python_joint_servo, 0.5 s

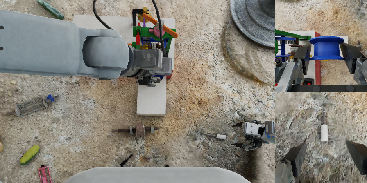R joints -82 43 25 82 -13 12 -62, 240 -339 66, 6 49 -87, 99 -13 0, 63. L joints -48 -63 101 -116 -77 29 1, 388 -52 361, 18 -43 -89, -98 3 -22, 46. Camera 104 12 1201, 26 0 -97, -1 -100 0
right.servo_j([-1.435, 0.745, 0.432, 1.429, -0.228, 0.203, -1.080])
right.gripper.move(0.063)
left.servo_j([-0.832, -1.096, 1.758, -2.022, -1.341, 0.501, 0.024])
left.gripper.move(0.046)

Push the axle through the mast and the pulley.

right.servo_j([-1.435, 0.745, 0.433, 1.428, -0.228, 0.203, -1.080])
right.gripper.move(0.064)
left.servo_j([-0.830, -1.074, 1.779, -2.034, -1.302, 0.468, 0.013])
left.gripper.move(0.002)
